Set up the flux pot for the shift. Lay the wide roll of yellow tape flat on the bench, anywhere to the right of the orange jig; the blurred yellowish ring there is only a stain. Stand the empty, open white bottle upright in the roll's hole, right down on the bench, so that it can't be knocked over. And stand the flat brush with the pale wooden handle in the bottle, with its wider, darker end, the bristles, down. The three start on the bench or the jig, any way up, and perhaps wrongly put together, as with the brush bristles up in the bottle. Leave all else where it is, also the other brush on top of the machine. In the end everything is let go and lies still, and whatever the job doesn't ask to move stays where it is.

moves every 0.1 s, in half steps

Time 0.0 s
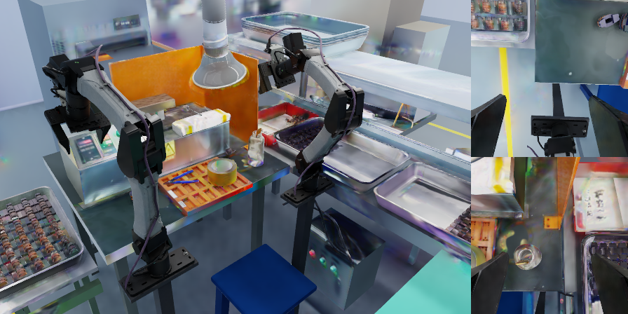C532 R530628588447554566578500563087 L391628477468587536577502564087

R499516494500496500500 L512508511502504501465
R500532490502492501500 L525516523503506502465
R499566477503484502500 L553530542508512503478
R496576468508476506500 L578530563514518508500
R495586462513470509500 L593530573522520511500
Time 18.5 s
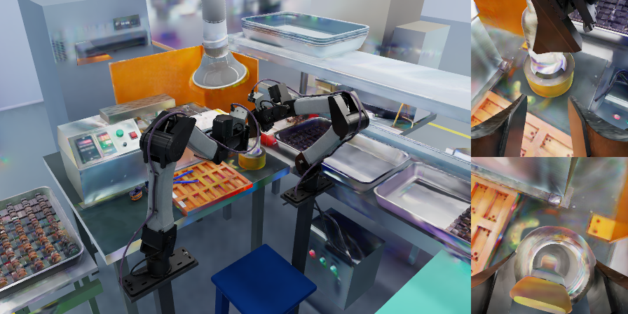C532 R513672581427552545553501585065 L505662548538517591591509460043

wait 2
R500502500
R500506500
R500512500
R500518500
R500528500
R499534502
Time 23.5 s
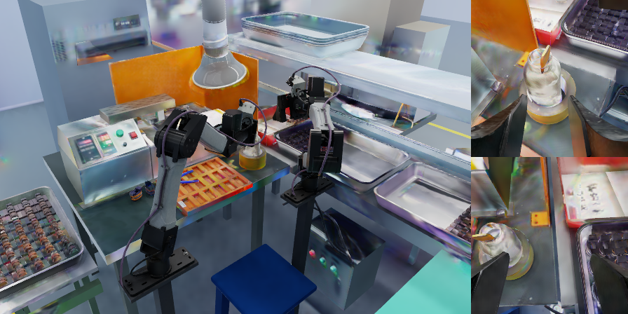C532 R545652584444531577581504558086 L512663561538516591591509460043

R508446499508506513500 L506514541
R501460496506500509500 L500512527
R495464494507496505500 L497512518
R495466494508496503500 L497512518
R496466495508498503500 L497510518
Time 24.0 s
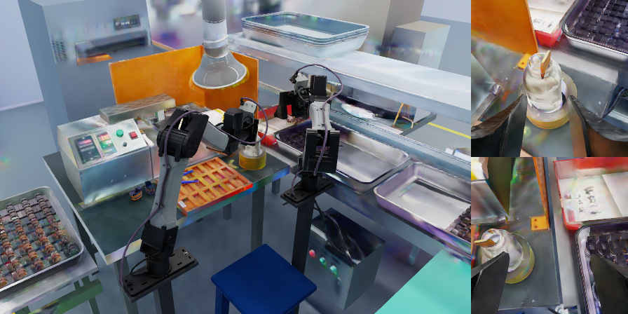C532 R546650584445529578583507556086 L513663563538517591591509460043

R496468495508498503500 L497510518
R498472496506498502500 L497510515
R498484496 L499508509
R498494499 L502504504
hold
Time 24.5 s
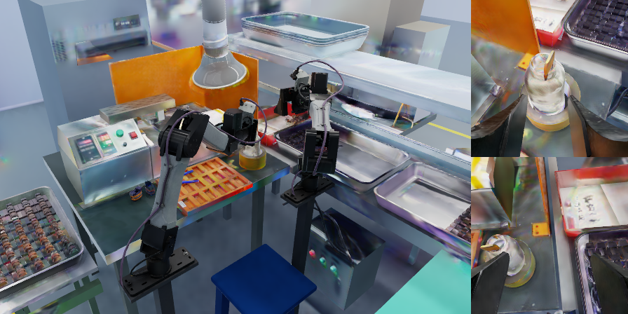C532 R545645584444526578582506557086 L512665566538517591591509460043

R500504497
hold
hold
hold
L505502511500502500500
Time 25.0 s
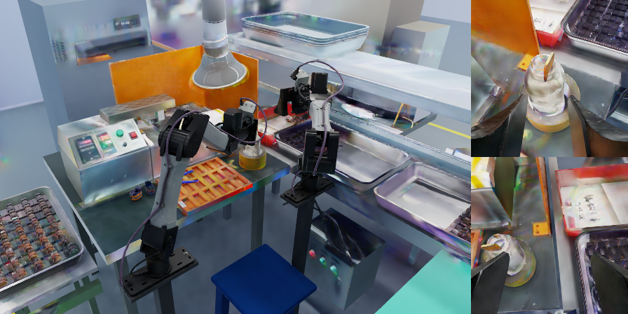C532 R545646583444526578582506557086 L513665566538517591591509460043

L509502521500504500500
L518506540500506503500
L522510552499508504500
L520514551499506504500
L517516542498504506500
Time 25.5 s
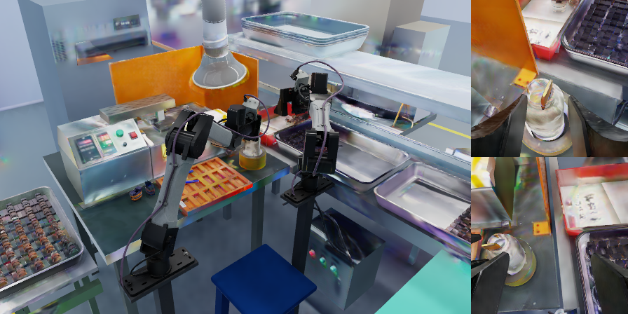C532 R545646583444527578582506557086 L517664574541515590590509457043

L512516525498504506500
L507510517
L501508508
L497506505
L496506502
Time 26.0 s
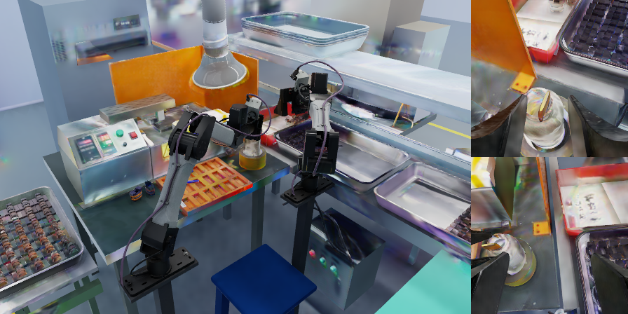C532 R545646583444526578582506557086 L519666578543516589589510456043

L496506502
L495504504499498502460
L495504504499498502460
L496504502499500502474
L497506500499500502495
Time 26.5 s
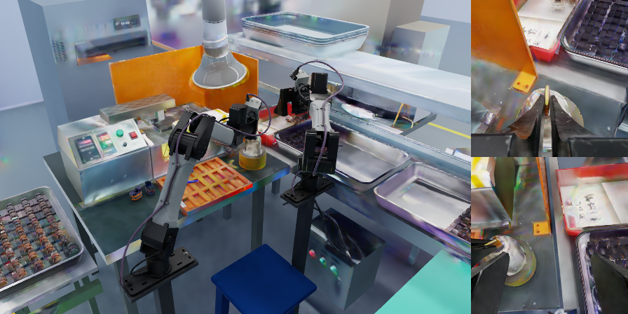C532 R545646583444526578582506557086 L519666578542517589589510456006

L498502499500500500495
L500500500500500500495
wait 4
L500486497
L500474497
L499446494
L501418491
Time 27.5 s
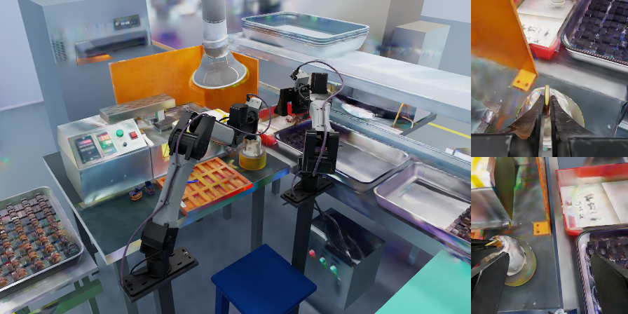C532 R545646583444526578582506557086 L519667578542520589589510456006

L501386488
L499358484
L499332480508500496495
L499320477510500497495
L500324473510500497495
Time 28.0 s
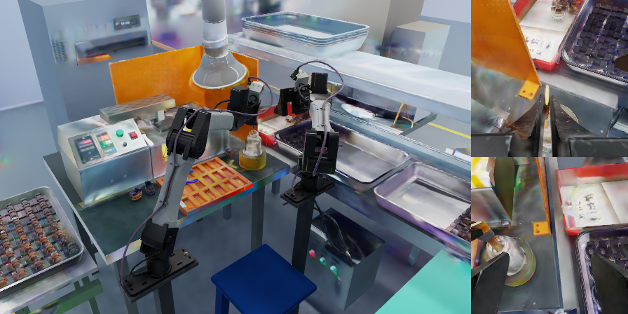C532 R545646583444527578582506557086 L519649579542520589589510455006

L496342470
L495368469
L495382469
L493398468501498498495
L493406468501498496495
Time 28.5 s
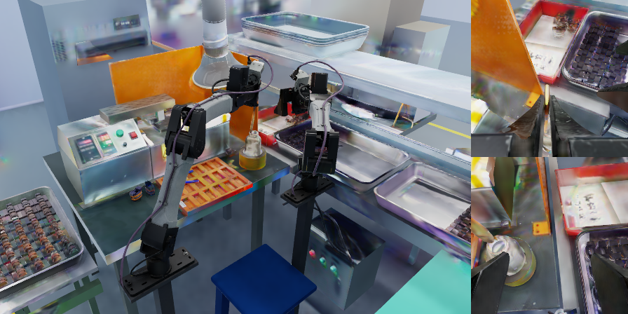C532 R545646583444527578582506557086 L519632578542519589589511456006

L480420466496498488495
L468428465492496477495
L450432460485494465495
L434424458482494453495
L423426456479492446495
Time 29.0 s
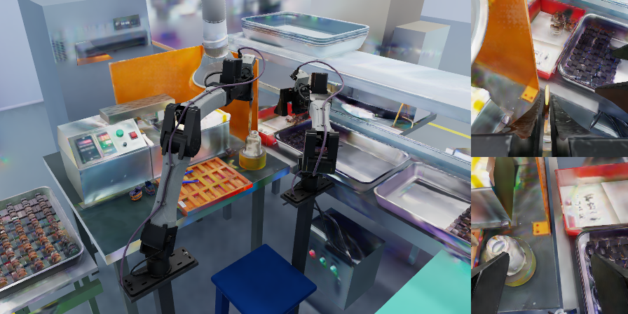C532 R545646583444527578582506557086 L512627576542522588591496458006

L423434456476492444495
L436446455474494443495
L446456455472496443495
L449460454470496442495
L451458455470496442495
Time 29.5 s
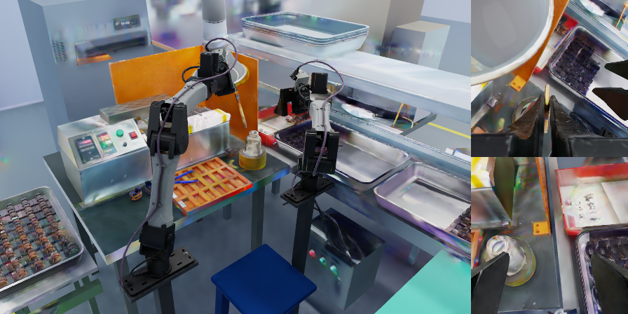C532 R545646583444527578582506557086 L498622574542523588588467467006

L450454457471494440495
L452452457473494442495
L455452456473494442495
L457452457473494442495
L458452458473494442495
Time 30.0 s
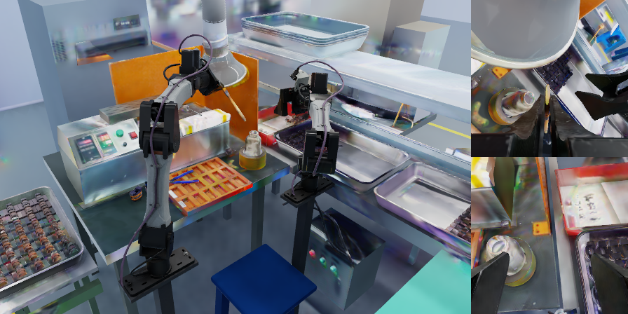C532 R545646583444527578582506557086 L486619572543524587575436481006

L459454461470494442495
L463456462470494442495
L465454463470494442495
R491492496503498507460 L467446464473494442495
R481482492504496512460 L467442467474494443495
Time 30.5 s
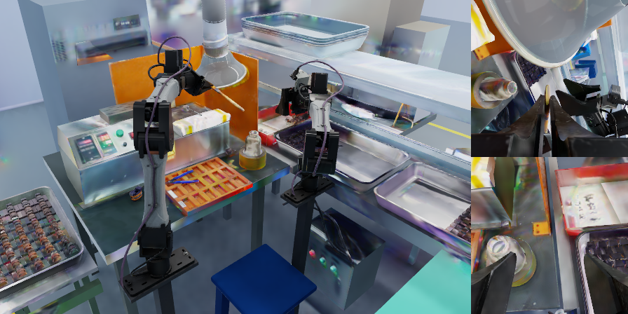C532 R545645583444526579582507557059 L474618571544528585549413502006

R464464482510490524472 L470438469477494442495
R447450475513484534500 L471434472477492442495
R433436470519480543500 L473434476477492442495
R424428466520476548500 L475436477476492444495
R424422466520476551500 L475442483474492443495
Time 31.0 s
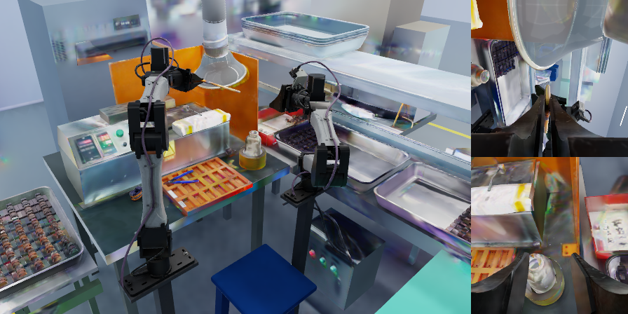C532 R536638577433509574574515565044 L466613571546526585523404517006

R431416469519482553500 L476452485472492443495
R438412473521486554500 L477462491470492445495
R441410476522490555500 L478474497470492445495
R446408479521492557500 L486484500473494454495
R451404480523494558500 L490494500478496462495
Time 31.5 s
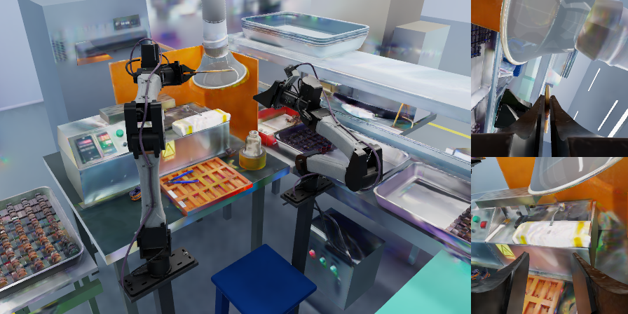C532 R518625566420479556550527582044 L460607570548524585491405531006

R457402484522498559500 L498494499484498474495
R456406489520498558500 L502492497490500483495
R457414492515498555500 L503492495494500488495
R463414491516498553500 L503494495494500491495
R470416486517498552500 L502496497496500492495
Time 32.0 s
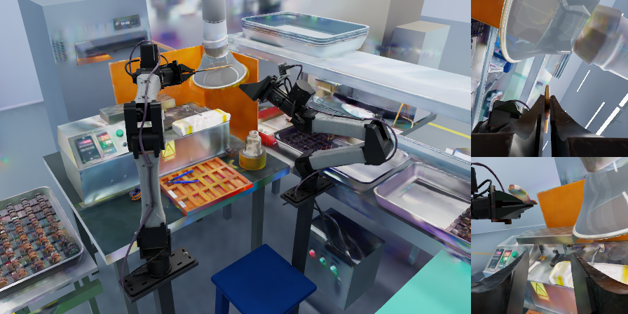C532 R506614561423455545534531589044 L460606571548524584485407535006

R475420483517498552500 L502496497495500494495
R484434484516498543500 L502496497496500495495
R492448487515500535500 L502496497
R507460493512504525500
R513472495510504517500
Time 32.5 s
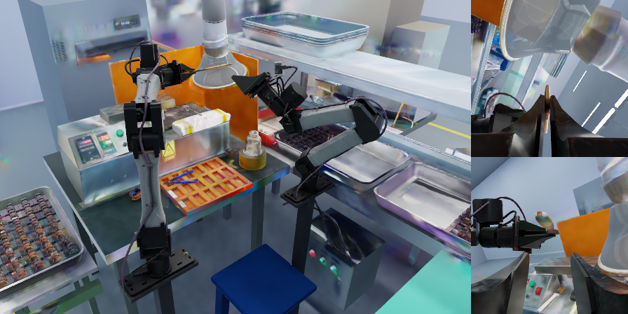C532 R499604558433437538523531592044 L460606571549524584482409537006

R513484499507506510500
R506494502504506505500
hold
R500504503
R498508503
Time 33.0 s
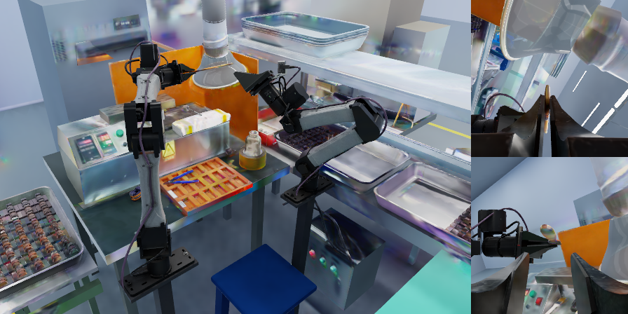C532 R501601558437433538523530592044 L460606570549524584482409537006

R496510502
R494512501
R494510501
R497504500
hold
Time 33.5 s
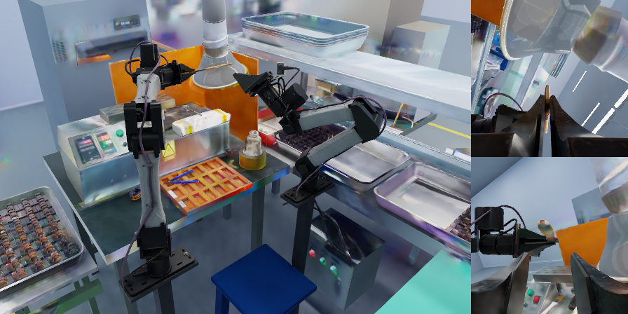C532 R500602558436433538525530592044 L460606570549524584482409537006

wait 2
R493492500501506498500
R484486501501512496500
R471470506502518494500
R462450515503522495500
R465440525504520498500
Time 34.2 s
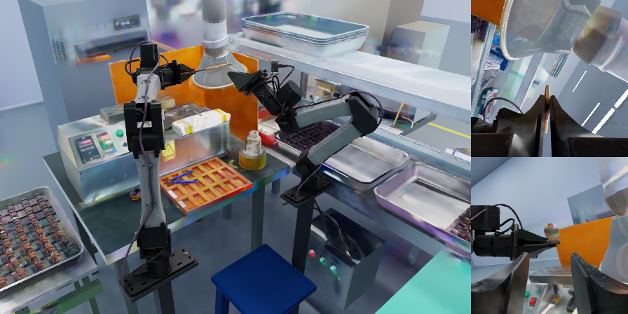C532 R496601557436435541529529591044 L460606570549524584482409537006

R470446528501514498500
R481460523501508498500
R486468517
R493476510
R496482509
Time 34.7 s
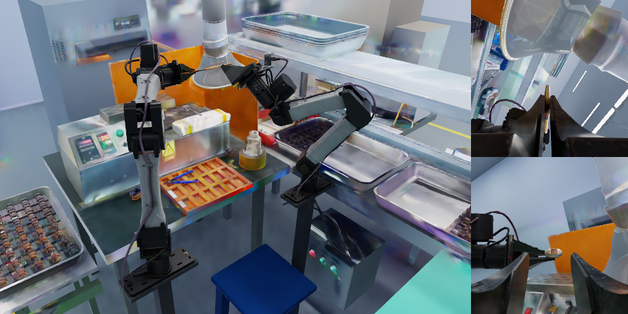C532 R491596560437435543533528590044 L460606570549524584482409537006

R499486509
R499484509
R500484510500504500460
R500484510500504500460
R500488507500502500474
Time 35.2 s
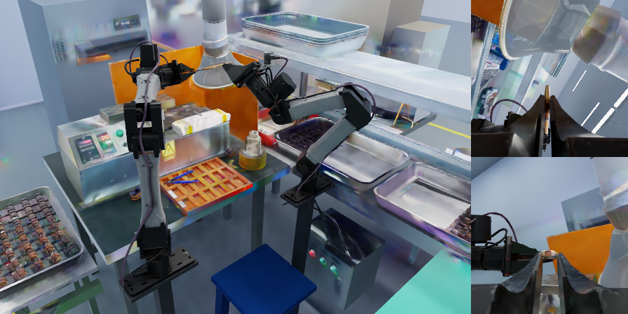C532 R491595561437436544534528590015 L460606570549524584482409537006

R499490504500502500485
R501494506500502500485
R502494504500502500485
R503494502
R503496502
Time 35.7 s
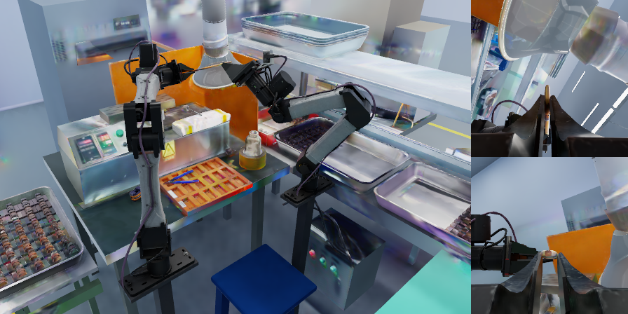C532 R490594561436437544535528590015 L459606571549524584481409537006

R504496501
R504496501
R504496501
R504496501
R503498500
R503496500
R503498500
R503498500
R503498500
R503498500
R503498500
R503498500 L500502500500502500539
R503498500 L500502500500502500539
R503498500 L500502500500500500530
R500496493
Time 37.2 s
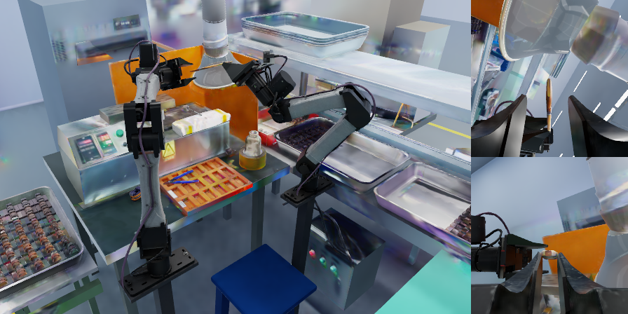C532 R490594562437437546537528589015 L459606570549524584483408536044

R500496493
R500496493
R500496493
R500496493 L495498489
R500496493 L488496479
R500498493 L477490457
R499498494 L467474435
R498506496500496497490 L461468423508504506500
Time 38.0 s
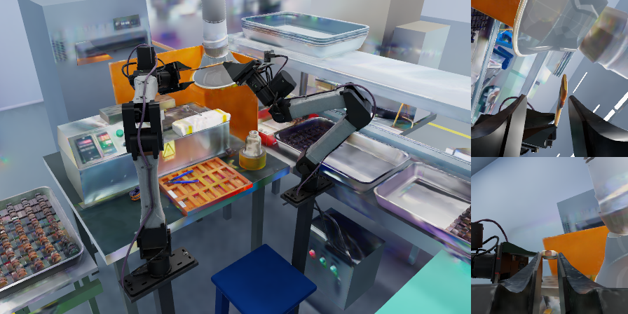C532 R491594562438436546537528589015 L457608565549526583482410539044

R498512496496496492490 L464470423514506512500
R504522498492496484490 L482498436519510525500
R504536501486496475490 L497524449520514534500
R505554503478496465490 L505538462526516540500
R501568508474496457490 L507538469532518545500
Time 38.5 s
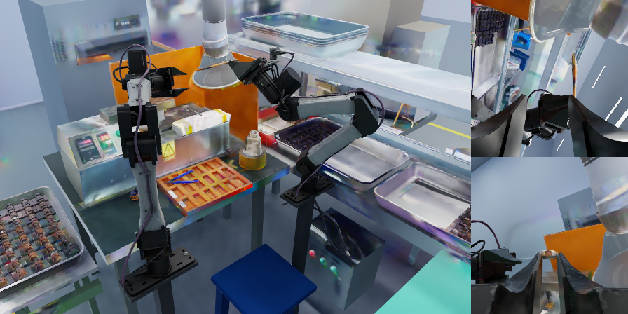C532 R496593560435440547537530588015 L455611555550528582498406533044

R499580512470496449490 L509532470537518548500
R498590513468496445490 L512522472542518552500
R499598512465494441490 L516518474545518551500
R501606508462494439490 L519518477545518551500
R505608506461494438490 L527522480545518551500
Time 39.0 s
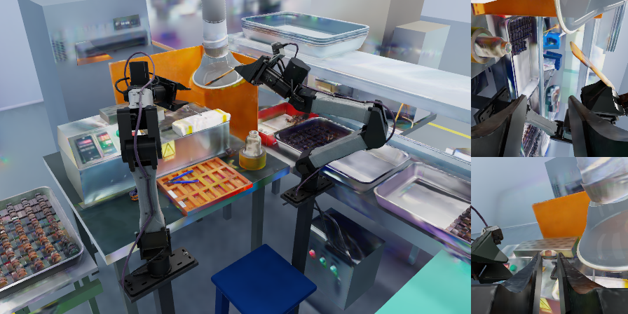C532 R500598561425460553542532585015 L456620550551528582524405518044

R510608502461492438490 L529524484543518550500
R517604507461492441490 L529524486545518551500
R520606509461492441490 L524524490545514551500
R526598516460492445490 L526526494545512551500
R525592523461490448490 L527526497545512551500
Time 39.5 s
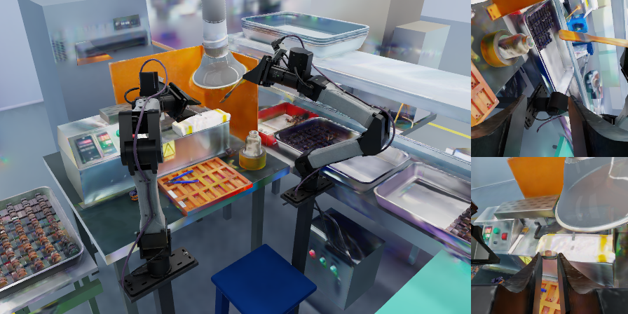C532 R507606564418491557552533579015 L464629545555527579550413495044

R528588540461488448490 L526526501545510551500
R529586550460486450490 L525526503546510549500
R534582556460482450490 L528526505546508549500
R537576555462478453490 L529524508547508551500
R535576547466478459490 L531522512549508549500
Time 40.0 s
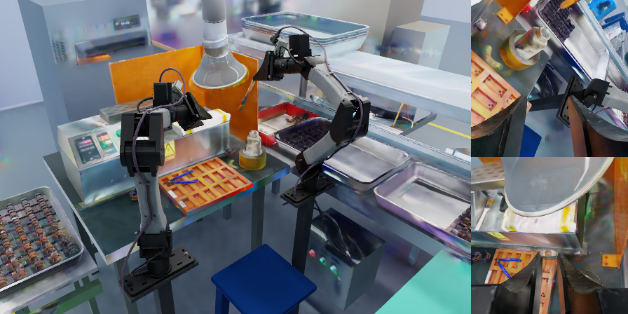C532 R517614582423527558564533569015 L474640543558527577570436470044

R534578539468478463490 L531522515549508549500
R525580517475480470490 L533522516549506549500
R517574507482484477490 L535522517549506549500
R510564493488488486490 L537526521548506546500
R505556493490490490490 L537528524548506546500
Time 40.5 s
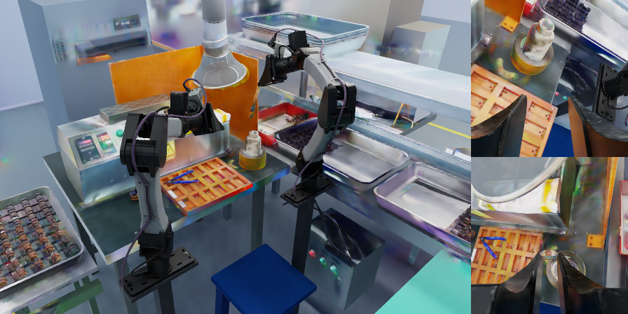C532 R522623588425542550564530571015 L484647542560525576579466449044

R503554495486494492490 L536532528545504544500
R502548494487494494490 L539540532543504543500
R502542494487496494490 L529542532533500536500
R503542495486496495490 L518538530526498528500
R503542495486496495490 L503522527519494518500
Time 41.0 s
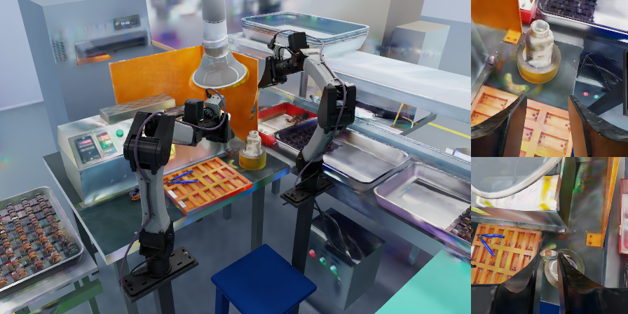C532 R522624588424543550564530571015 L493653544560523576579494439044

R502540494486496495490 L494512523514492512500
R501536496488496496490 L492512519508492506500
R500526497491498496490 L493514517505494503500
R501514498 L494516515503494502500
R501504498 L495516514502494504500
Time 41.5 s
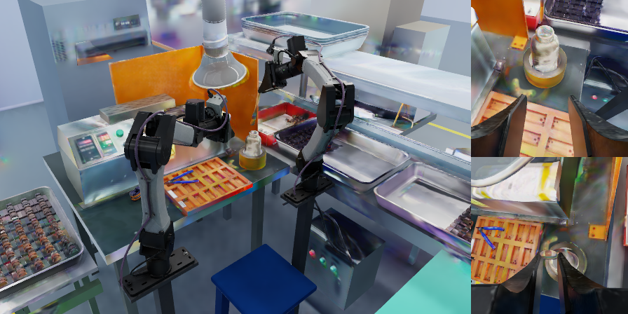C532 R522629587425547546563532570015 L493653545559521578580499440044

L495516511500494503500
L495510507
L498502503
hold
hold
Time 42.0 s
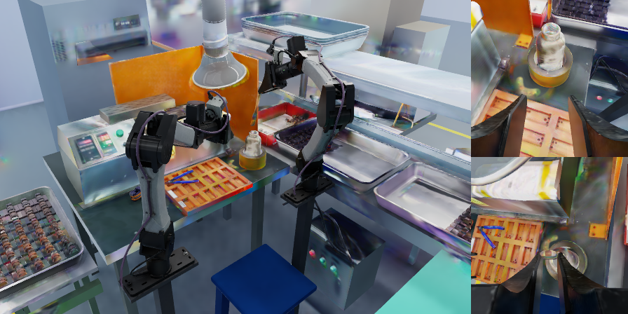C532 R522630587425548546563533570015 L492654546557522580581500442044

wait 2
R500502500
R501506498
R503516495
R504524491
R503522492
R503510495509500504490
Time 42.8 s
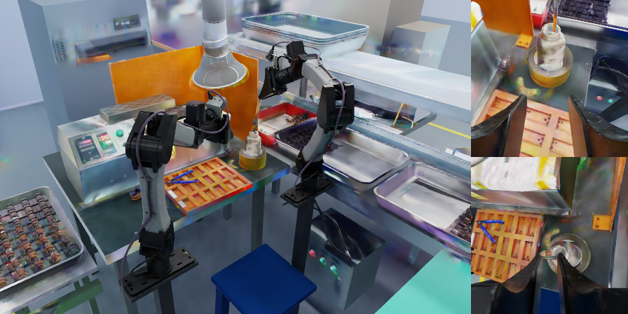C532 R522635586425551543564535569015 L492654546557521580581500442044

R502502501512500504490
R501502506512500504490
R498496506512500504490
R498496506512500504490
R498490506514500505490
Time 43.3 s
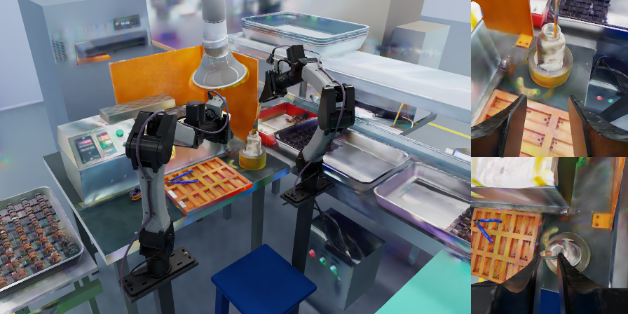C532 R523638585425550544564535569015 L492654546557521580581500442044

R499488504512500504490
R499488504510500502490
R499488504510500502490
R499488504510500502490
R499488504510500502490
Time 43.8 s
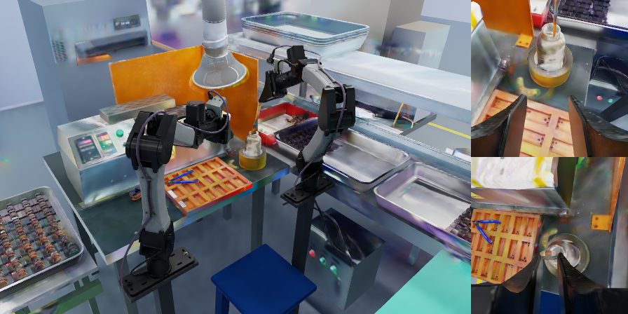C532 R523638585425549544564534569015 L492654546557521580581500442044

R499488504508500503490
R499490504506500502490
R499496502
hold
hold
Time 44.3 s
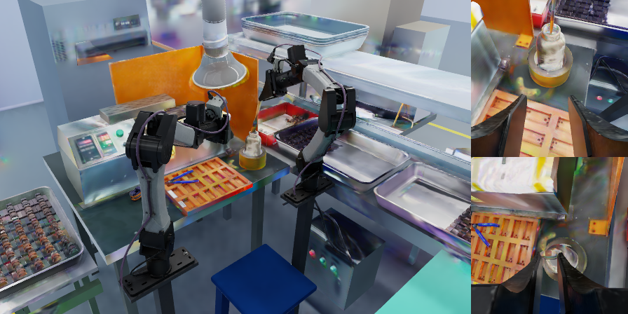C532 R523637586425547546563532570015 L492654546557521580581500442044

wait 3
R502504501
R500506503
R504508508
R507508510
R506510512501498498490
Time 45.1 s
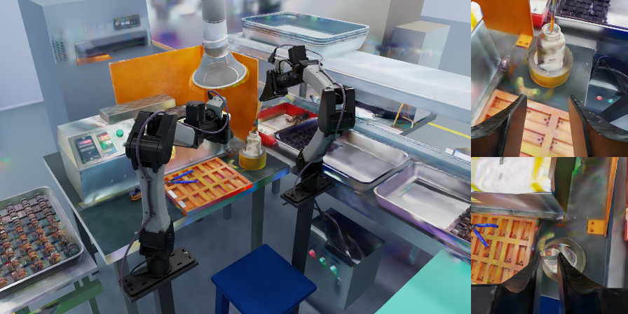C532 R524637586425547547564532570015 L492654546557521580581500442044

R501512508502498497490
R496514502507498493490
R492518497511500488490
R487514491518502481490
R483510486525504478490
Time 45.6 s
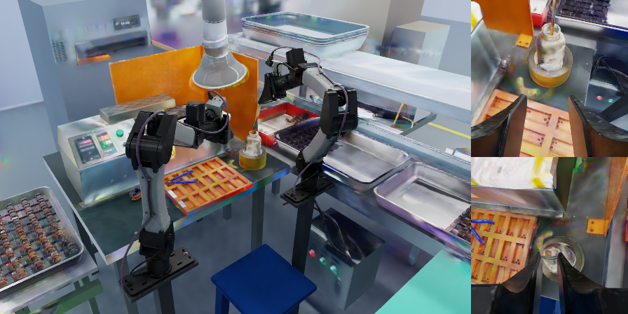C532 R521640584426548547563527573015 L492654546557522580581500442044

R485516487529506476490
R486526488528508474490
R487538491525510476490
R489544495523512477490
R498556506518514485490
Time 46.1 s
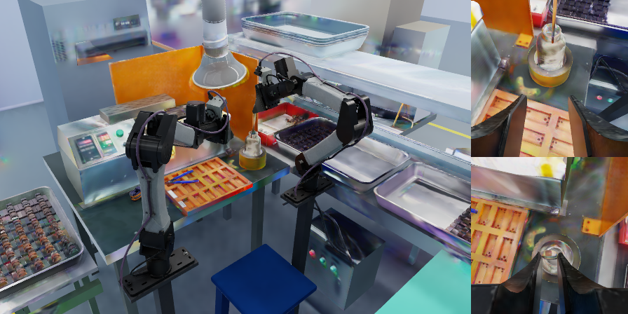C532 R516647577431550551562507578015 L492654546557522579581500442044

R504560512514514490490
R506566519510512497490
R503564517508510499490
R498554516509508501490
R496544517510506502490
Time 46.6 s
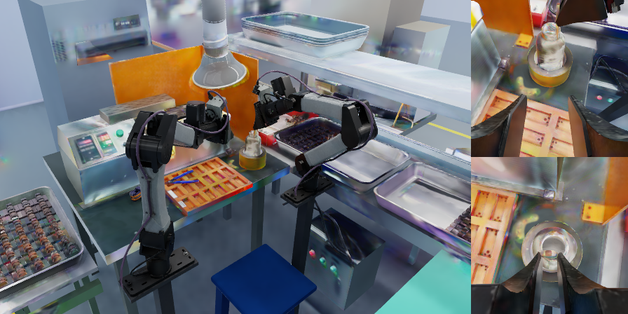C532 R518664577434553553565503576015 L492654546557522579581500442044

R496526517511506505490
R496516517509506504490
R494498515509506504490
R498496513506506502490
R500496510504506501490
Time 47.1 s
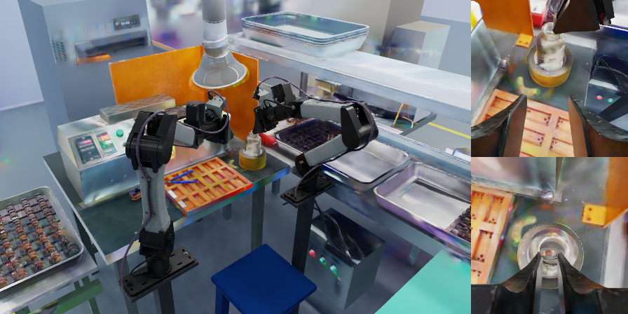C532 R517668578433550555565503576015 L492654546557522579581500442044

R499498509503506500490
R500498507
R501498508
R503498507
R501500506
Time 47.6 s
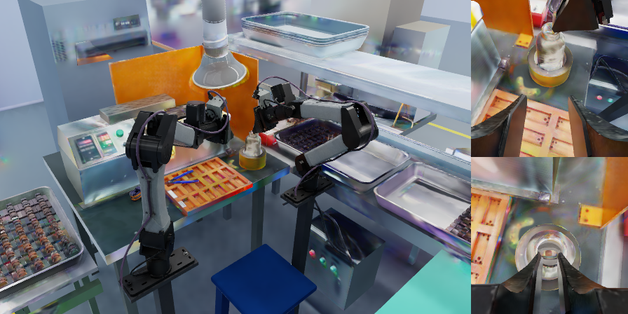C532 R517667578434550557566501575015 L492654546557522579581500442044

hold
hold
hold
hold
R498502499499500502529
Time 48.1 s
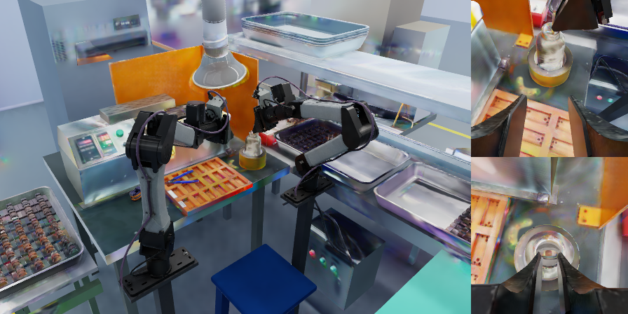C532 R517667579435550557566501575017 L492654546557522579581500442044

R498500499500500500529
R500500500500500500525
hold
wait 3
R507494493
R516486484
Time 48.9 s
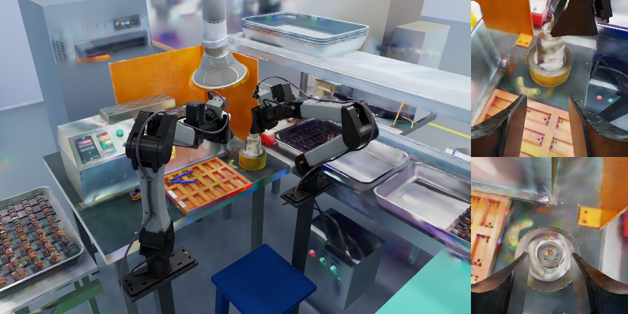C532 R517667579435549558566501575043 L492654546557522579581500442044

R530466472
R543448460497498498500
R552420454497498498540
R556402449495496497540
R553400439493492495527
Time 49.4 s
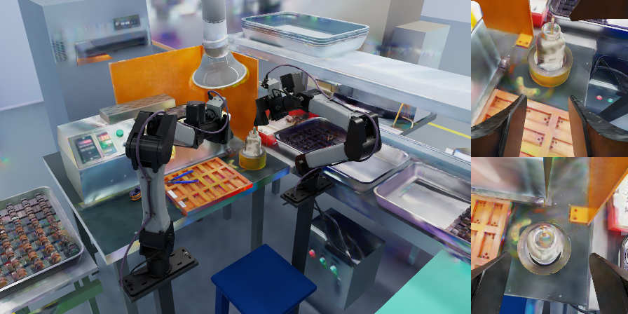C532 R524652575436545562569501572083 L492654546557522579581500442044

R552406434493490493500
R542430437491488491500
R536450442491488491500
R521482453491488491500
R511500464490488493500
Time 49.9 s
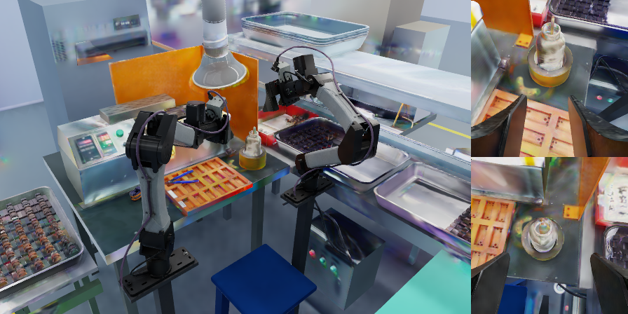C532 R531637569436546562570500572085 L492654546557522579581500442044

R504508471492488494500
R502502477495490497500
R501498481498492496500
R500496483500492497500
R500494486500494497500
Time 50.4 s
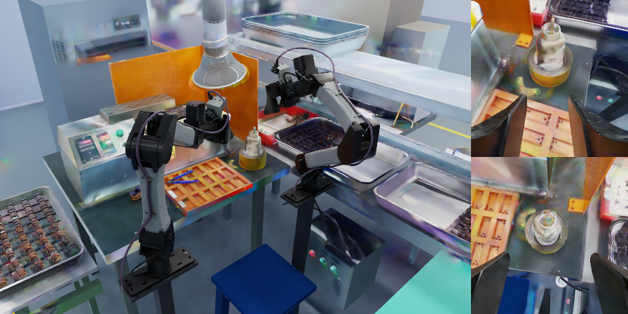C532 R532639567435549559568501573085 L492654546557522579581500442044

R500494490
R500496493
hold
hold
hold
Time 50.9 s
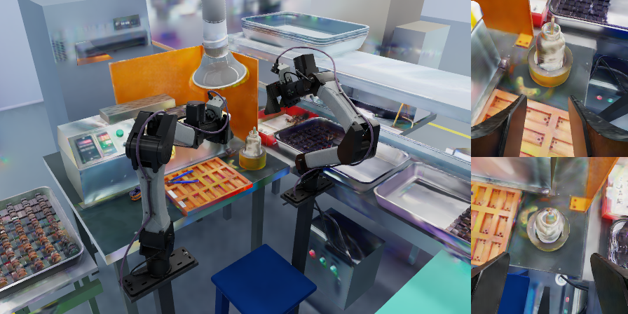C532 R532638566435549558567501575085 L492654546557522579581500442044

hold
hold
hold
hold
hold
